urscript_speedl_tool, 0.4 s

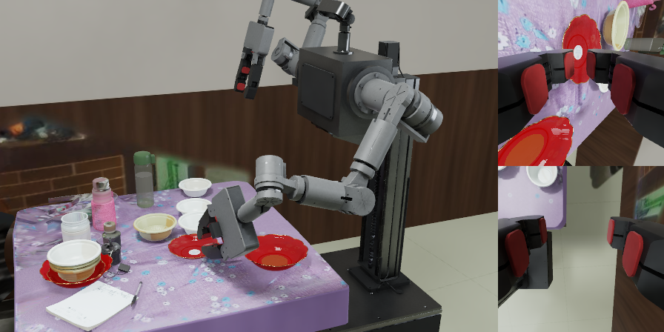R -20 517 2320, -26 96 -7, -34 -2 94, 106. L -130 801 1522, -40 61 68, -26 -79 56, 31. Camera 881, 0 34 94, 100 0 0

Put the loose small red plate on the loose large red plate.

speedl(in_tool([0.000, 0.000, 0.000, 0.00, 0.00, 0.00]), a=5) # right
rq_move(0) # right
speedl(in_tool([-0.001, -0.022, 0.033, 0.00, 0.01, -0.02]), a=5) # left
rq_move(160) # left
